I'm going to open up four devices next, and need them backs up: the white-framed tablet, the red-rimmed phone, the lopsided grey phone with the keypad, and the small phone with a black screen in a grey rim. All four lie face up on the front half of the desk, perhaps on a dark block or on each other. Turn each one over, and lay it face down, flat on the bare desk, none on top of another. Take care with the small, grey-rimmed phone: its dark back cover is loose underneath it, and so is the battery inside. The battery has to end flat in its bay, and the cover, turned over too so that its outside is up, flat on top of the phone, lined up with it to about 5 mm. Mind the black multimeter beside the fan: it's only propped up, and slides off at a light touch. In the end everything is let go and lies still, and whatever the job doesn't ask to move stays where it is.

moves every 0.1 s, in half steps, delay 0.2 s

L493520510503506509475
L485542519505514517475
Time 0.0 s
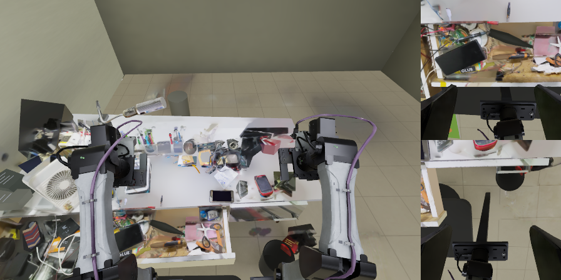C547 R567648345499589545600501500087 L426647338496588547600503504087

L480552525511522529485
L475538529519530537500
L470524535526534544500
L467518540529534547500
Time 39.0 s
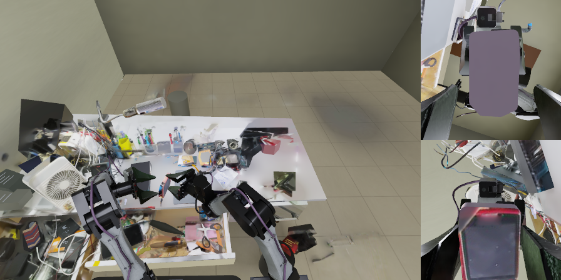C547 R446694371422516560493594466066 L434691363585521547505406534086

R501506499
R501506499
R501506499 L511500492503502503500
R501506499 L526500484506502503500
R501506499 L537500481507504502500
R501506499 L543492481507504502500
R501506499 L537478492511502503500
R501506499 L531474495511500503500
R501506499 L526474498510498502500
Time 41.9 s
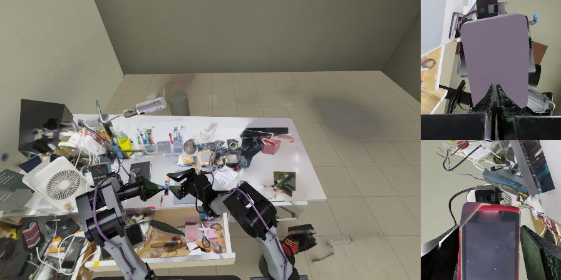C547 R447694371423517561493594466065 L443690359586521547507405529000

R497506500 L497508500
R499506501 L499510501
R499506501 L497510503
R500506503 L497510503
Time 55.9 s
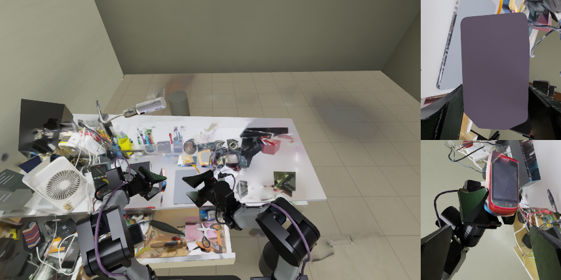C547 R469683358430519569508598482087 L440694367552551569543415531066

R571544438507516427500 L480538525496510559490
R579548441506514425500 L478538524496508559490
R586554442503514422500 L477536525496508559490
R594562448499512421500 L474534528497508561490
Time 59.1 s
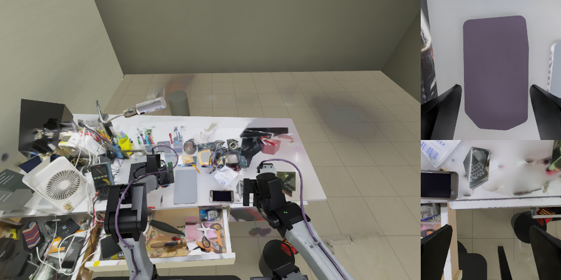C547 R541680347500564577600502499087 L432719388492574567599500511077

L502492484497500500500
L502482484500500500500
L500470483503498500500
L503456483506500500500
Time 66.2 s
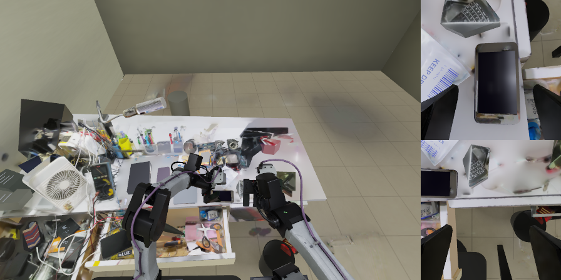C547 R541680346500565576600501499087 L506707364584553504497511401084

L489544500484498504500
L490544501484498504500
L490546501484498504500
L490546501483498502500
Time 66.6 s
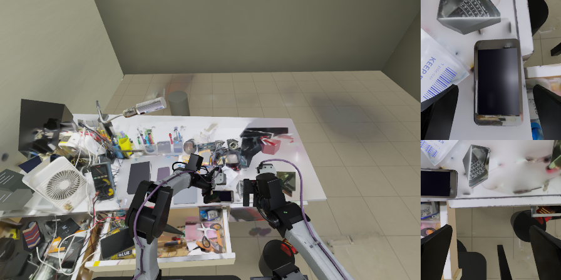C547 R541680346500565576600501499087 L506710364584554502497509400084

L491540503484498504500
L491536503486498503500
L493532504486498503500
L491530503486498503500
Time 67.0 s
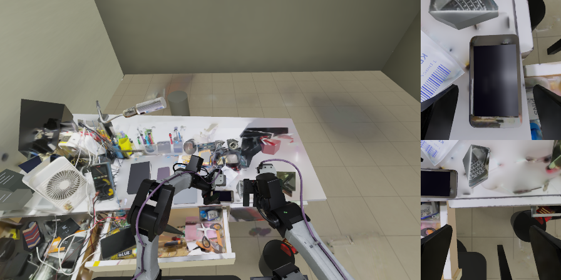C547 R541680346500565576600501499087 L505713364583555501497507400084

L491530503487498501500
L491528503487498501500
L492528500487498501500
L492528500487498501500
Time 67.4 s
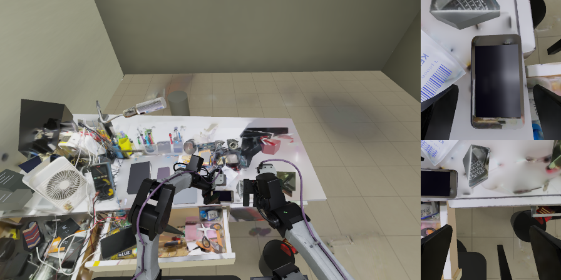C547 R541680346500565576600501499087 L505714364583555501497506400084

L492528500487498501500
L493524498489500503500
L497512497493500501500
hold
L502498496
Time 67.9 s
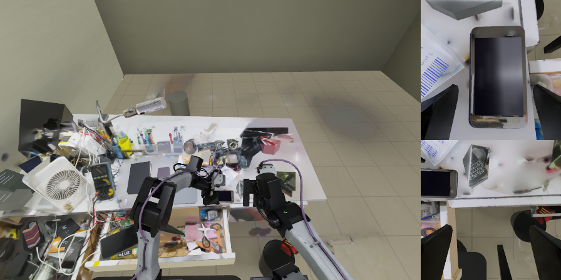C547 R541680346500565576600501499087 L504717365583556499498502400084

hold
hold
hold
hold
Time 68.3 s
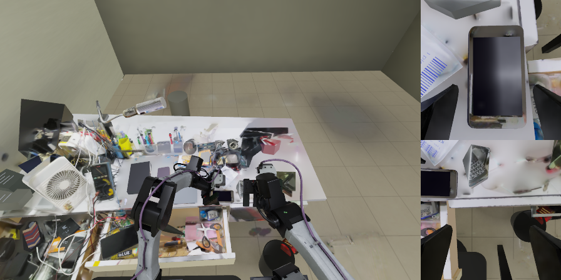C547 R541680346500565576600501499087 L504717364583556499497501400084

L500502500497500500492
L499506499497498500492
L500510500497498500492
L499514501
L500516500
L499518499
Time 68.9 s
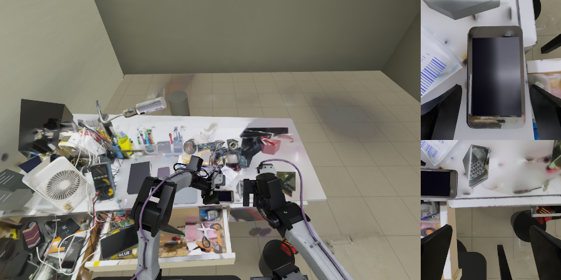C547 R541680346500565576600501499087 L504717364583556498497501400075

L499518499
L499518499
L499516499
L500516500
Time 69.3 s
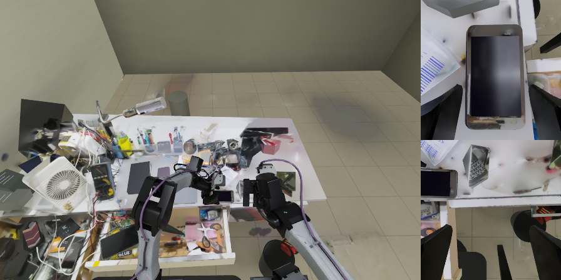C547 R541680346500565576600501499087 L504718364583556498497500400075

L500514500
L499514501
L499512501
L499512499
L497510497
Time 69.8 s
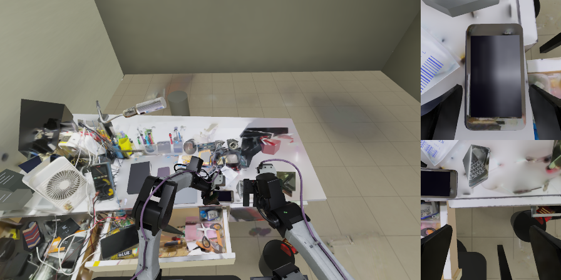C547 R541680346500565576600501499087 L504719364583556498497500400075

L497510497
L496510496
L497510497
L496510496
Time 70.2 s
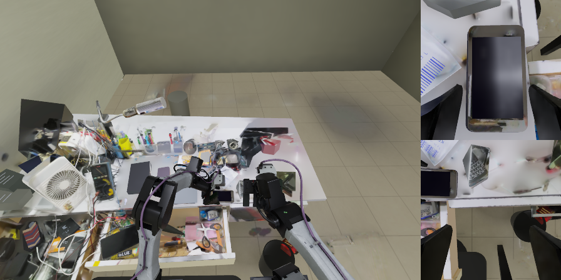C547 R541680346500565576600501499087 L505719364584555498498500400075

L496510496498500504460
L494510497498500504460
L494510497498500504460
L494510497498498504460
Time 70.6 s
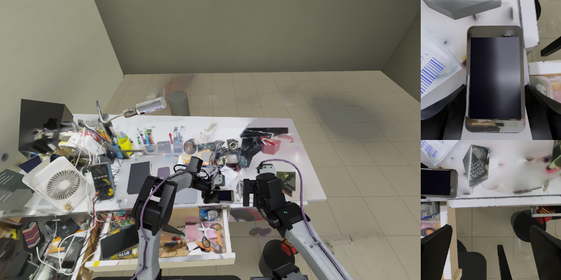C547 R541680346500565576600501499087 L505719365584554498498500400062

L496510498498498504460
L499496499501500501490
L500484497503500500490
L499472493504500499490
L500460489507500499490
L500442483511500497490
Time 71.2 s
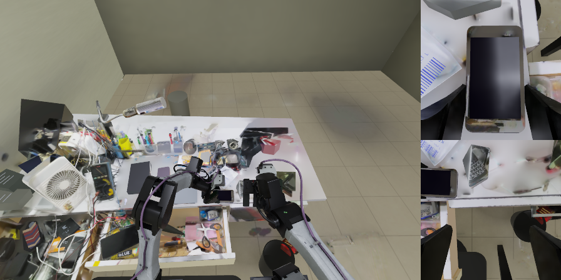C547 R541680346500565576600501499087 L505719365584554498498500400063

L500424480513500496490
L503408486504492490490
L507392493498486483490
L510388499488480476490
